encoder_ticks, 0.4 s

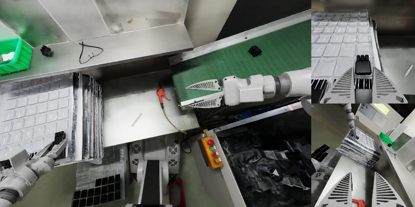R joints -40 -69 -51 -78 39 38 74, 508 -173 469, 10 87 -48, 82 20 53, 62. L joints 140 25 -46 -148 -73 58 29, 336 448 305, 65 17 -74, 25 -97 0, 54. Camera 308 -35 890, 37 2 -93, 0 -100 -2
1595,1267,1470,1165,2487,2481,2893,62,3636,2327,1520,362,1217,2711,2383,54

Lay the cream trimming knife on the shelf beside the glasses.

1595,1267,1470,1165,2487,2481,2893,64,3636,2325,1469,331,1140,2748,2421,54
